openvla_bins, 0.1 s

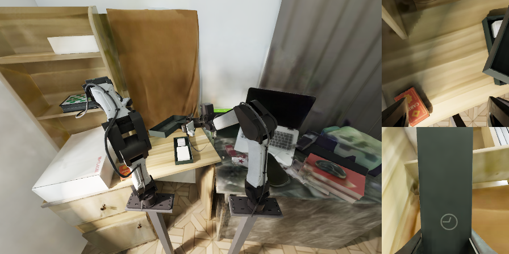R -71 -14 805, -96 8 27, -18 -90 -38, 31. L -295 -15 687, 15 44 88, 99 -10 -12, 69. Camera 652, -3 -82 -57

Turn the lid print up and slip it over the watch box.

131 127 129 103 133 135 55 128 128 128 128 128 128 181
